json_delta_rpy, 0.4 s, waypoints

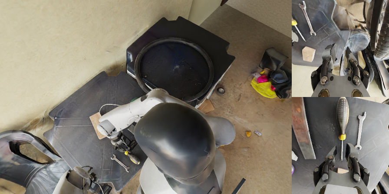R 313 78 54, -39 4 -92, -14 98 10, 28. L 264 320 161, 0 0 -100, -27 96 0, 27. Camera 59 127 1198, 32 -31 -90, -69 -72 0

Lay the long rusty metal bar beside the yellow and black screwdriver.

{"right": {"position": {"x": -18.9, "y": -42.2, "z": 36.0}, "rotation": {"roll": -1.0, "pitch": -7.7, "yaw": -1.6}, "grip": 0.36}, "left": {"position": {"x": 0.0, "y": -0.1, "z": 0.0}, "rotation": {"roll": 0.1, "pitch": 0.0, "yaw": 0.0}, "grip": 0.23}}
